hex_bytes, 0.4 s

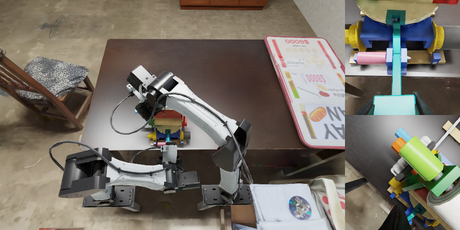R -85 602 372, -26 93 26, 69 0 72, 0. L -3 756 251, -3 62 78, 100 -2 5, 30. Camera 843, 1 86 51, 100 -2 0

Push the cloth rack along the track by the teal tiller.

8007FE8057F68027FDFFF8007F28087F18217EEFFF
